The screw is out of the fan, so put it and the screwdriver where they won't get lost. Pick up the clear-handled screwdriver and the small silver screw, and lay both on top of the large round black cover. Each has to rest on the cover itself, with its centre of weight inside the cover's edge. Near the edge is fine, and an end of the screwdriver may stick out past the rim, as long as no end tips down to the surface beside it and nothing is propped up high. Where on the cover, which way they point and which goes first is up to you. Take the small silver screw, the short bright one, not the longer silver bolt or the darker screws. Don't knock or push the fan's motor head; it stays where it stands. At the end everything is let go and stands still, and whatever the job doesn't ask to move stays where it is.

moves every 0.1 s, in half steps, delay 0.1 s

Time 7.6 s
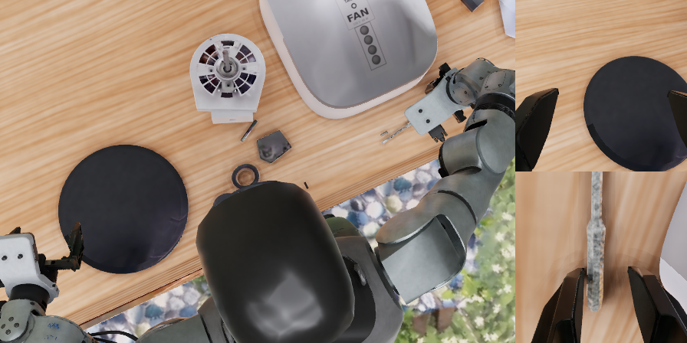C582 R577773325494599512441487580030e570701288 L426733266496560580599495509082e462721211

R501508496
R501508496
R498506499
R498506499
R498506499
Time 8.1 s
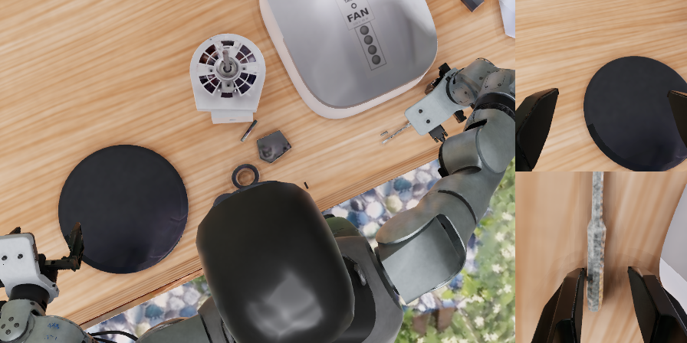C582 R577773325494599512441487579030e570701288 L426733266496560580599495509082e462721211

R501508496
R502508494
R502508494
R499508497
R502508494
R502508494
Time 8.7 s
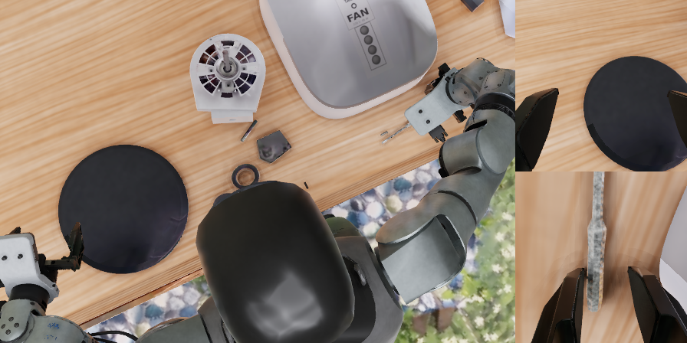C582 R577773325494599511440487579030e570701287 L426733266496560580599495509082e462721211

R502508494
R505506491499504497494
R507506488499504497494
R503504493500502500472
R503504493498502499475
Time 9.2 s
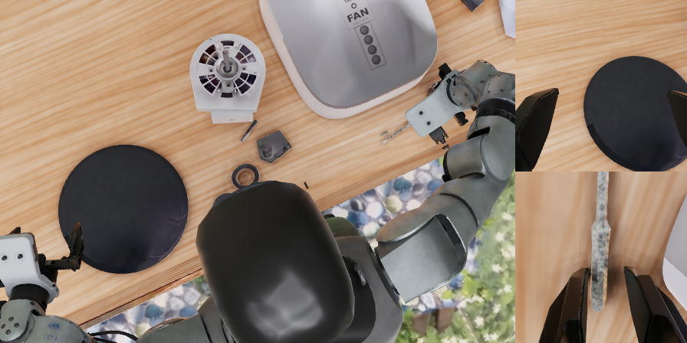C582 R578773324495599511441488580018e571702286 L426733266496560580599495509082e462721211

R499504497499502502488
R498504499500500500489
R499504497500500500489
R496502499
R496502499
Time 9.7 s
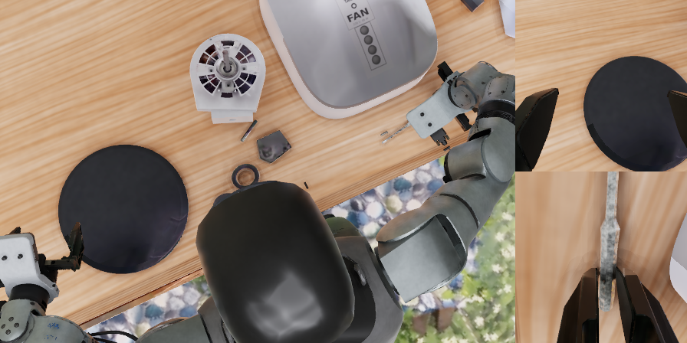C582 R578773324495599511441488580011e572702285 L426733266496560580599495509082e462721211

R498502499
R498504499
R499504497
hold
hold
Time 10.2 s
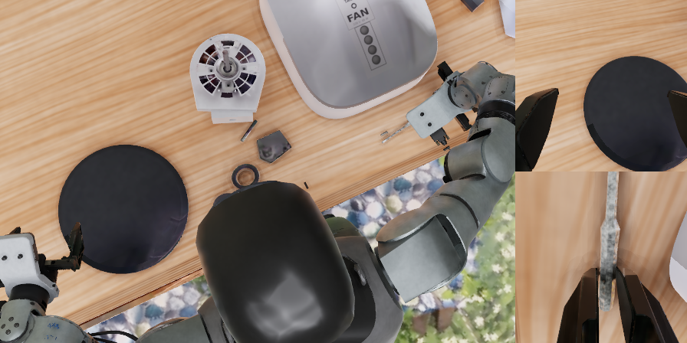C582 R578773324495599511441488580011e572702285 L426733266496560580599495509082e462721211

R496502499
R496502499
R499504497
R499504497
R499504497
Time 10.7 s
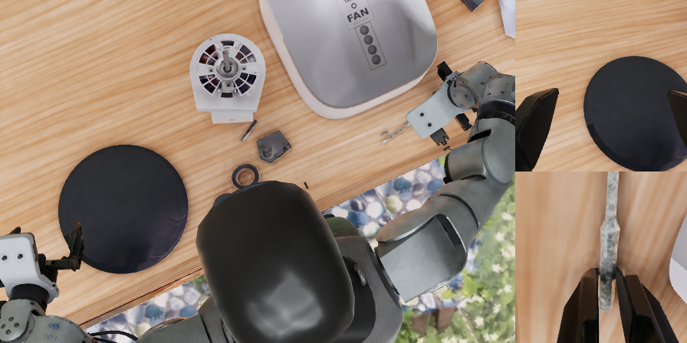C582 R578773324495599511441488580011e572702284 L426733266496560580599495509082e462721211

R496502499
R496502499
R498474493 L530508505499520502493
R498446489 L562514511499540504493
R448434485502502507490 L586518515499554504489
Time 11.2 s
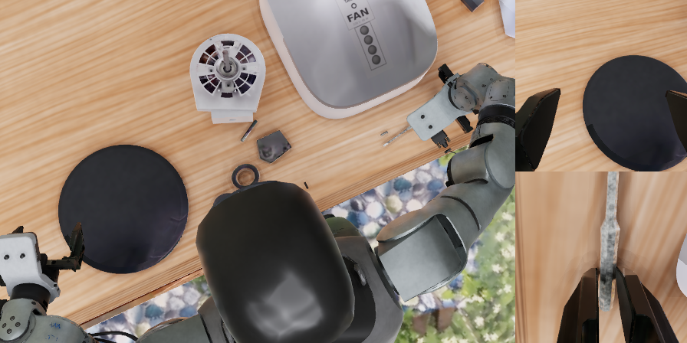C582 R580773320498600507441493580011e573703282 L428734266499561579600496504077e463721210

R402432493506506513490 L594516518501558503492e501484468
R376446477501508513490 L594516516500560504489e494480470
R373450475502508511490 L596516517501560503493
R374460465499508508490 L594516518501558503489
R377464458497510507490e478524473 L592518516499558502492
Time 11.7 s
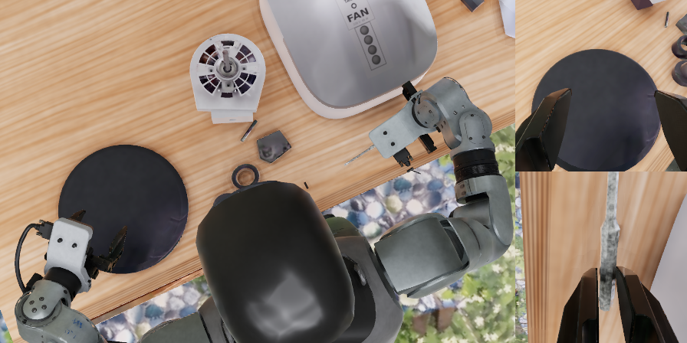C582 R558765310491600502445493583011e574712266 L447738269530562572593499463060e463719205

R382470451496508505490e479518483 L592520511499558504489e471484498
R379474446493508506490 L590522511498558506493e464482504
R370478442493508508490 L594520512499558502489
R373478441493508508490 L596520513498556499492
R371482434490508509490 L593522509497556501489
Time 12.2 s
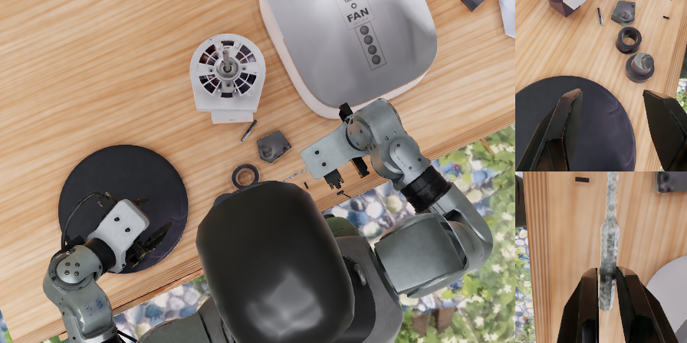C582 R531760299485599496451496587011e568716265 L465742272556564553568501427043e457716207

R374484433490508509490 L588526505496556505493
R377486430489508507490 L558520499497538503500e472492530
R379486431489508507490 L527512495497518503500e474486512
R428492453492506503490 L508504495
R474500477496506499490 L509496504
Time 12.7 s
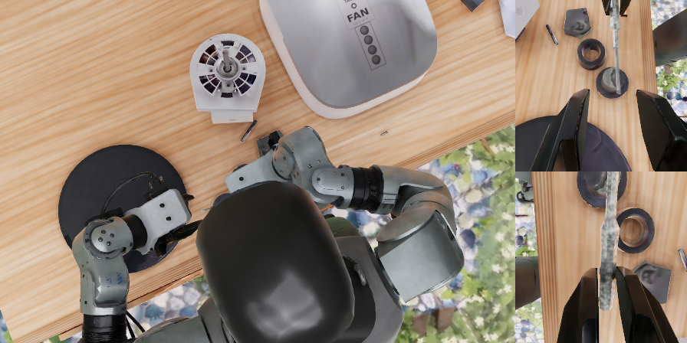C582 R501756284478597488455501589011e554718277 L478746273566567534545501411034e452716213

L503496503
R495496507 L501496503
R493494506505500504490 L502496501
R493492508505498504490
R493492506
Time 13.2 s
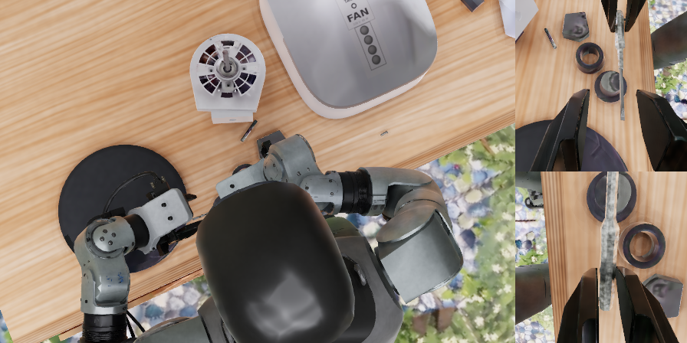C582 R502757283480597488457502590011e551718278 L478745273567566534545501410034e452716213

R496496505
R499498504
hold
hold
hold
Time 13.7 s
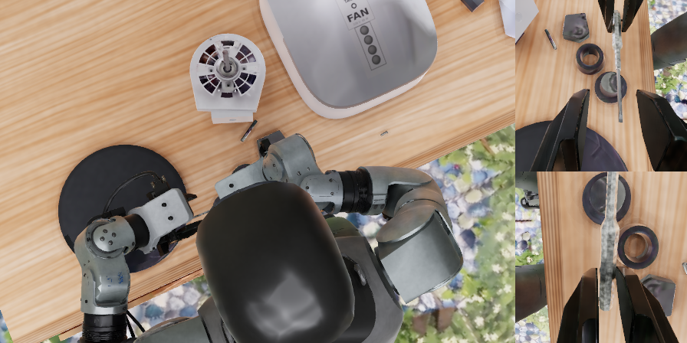C582 R501757284479597489456501590011e551718278 L478745273567566534545501410034e452716213

L517518500
L537534499
L546544502500500500486
L540544507499500502486
L524530505499502502472
L513516501499502502478
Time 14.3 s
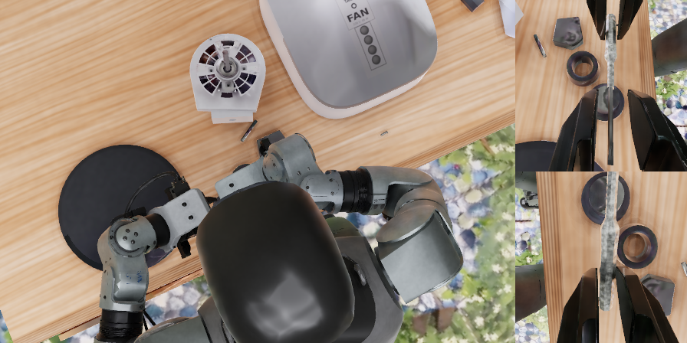C582 R501756284479597489456500590011e551718278 L485751275567565535545501411015e455719214

L503508497497502501492
L504506495
L504506495
L504506495
L502506494
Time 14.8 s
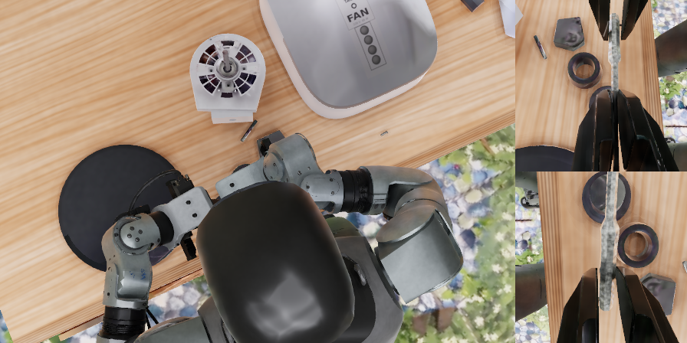C582 R502757284479597489456501590011e551718278 L486752275567565535545502411005e456719215

L501506496
L501504496
L500504496
L500504496
L500504496
hold
R498498499502500501516
R498498499500500500516
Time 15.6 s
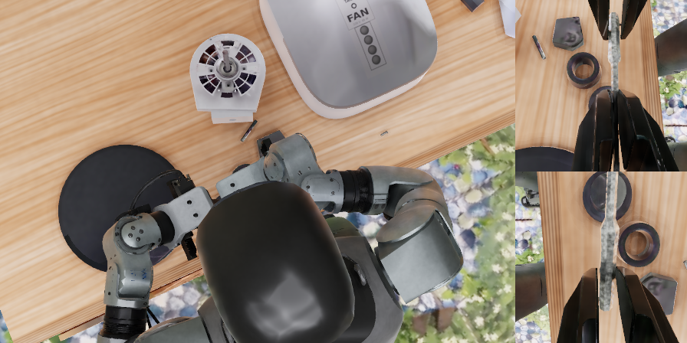C582 R502757284479597489456501590013e551718278 L486752275567566534545501410005e456719215

R499500502500500500512
L499492508
R504504500 L499492508
R503502497 L499492508
R503502497 L500494506
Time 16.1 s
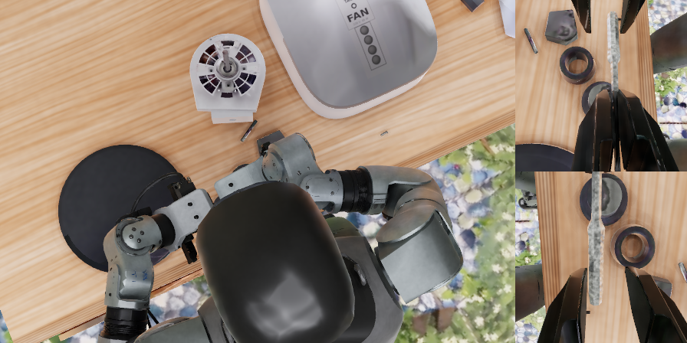C582 R501756284478597490456500590026e553718278 L486753274567567532544499410005e456718213

R534502513499504497500 L465482491504496500496
R561500525500506500500 L428472475504490500496
R576498535500524500500 L409480474509470493496
R570496535499542502500e561480491 L408490489516454487496
R564500535500554500500e548482492 L408506499518440486496
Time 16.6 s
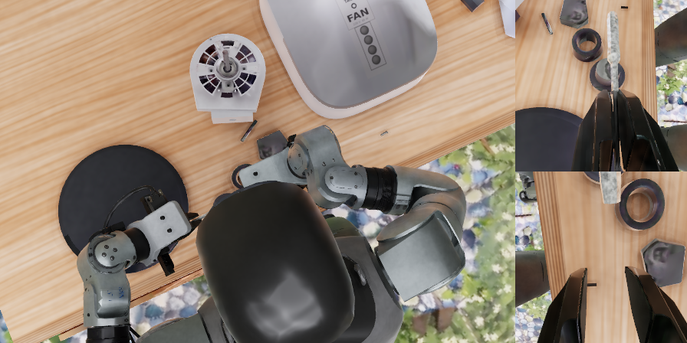C582 R513757289479598493468500595026e561716275 L474751269563564544556501417005e456716207

R565504531496560499500 L409510502518438486496
R560506527496560499500 L413514499518438487496
R563506532499562497500 L412516496516438487496
R564504535501562496500 L412518496516438487496
R565506533500562496500 L413520493516436485496
